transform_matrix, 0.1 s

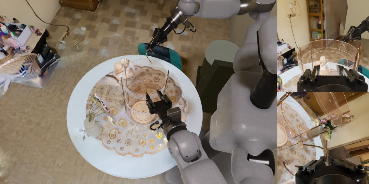R 470 -288 342, 54 70 -48, 57 11 81, 5. L 393 -1 407, 50 -79 -37, -85 -53 0, 40. Camera 344 426 1140, 12 -49 -86, -97 -24 0
right matrix: -0.619 0.574 0.537 0.470 0.709 0.113 0.696 -0.288 0.339 0.811 -0.476 0.342; gripper: 0.005
left matrix: 0.192 -0.847 0.495 0.393 -0.311 -0.531 -0.788 -0.001 0.931 -0.003 -0.366 0.407; gripper: 0.040

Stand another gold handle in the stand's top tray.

right matrix: -0.692 0.413 0.592 0.493 0.694 0.157 0.702 -0.265 0.197 0.897 -0.396 0.396; gripper: 0.000
left matrix: 0.193 -0.848 0.494 0.393 -0.311 -0.530 -0.788 -0.001 0.931 -0.002 -0.366 0.407
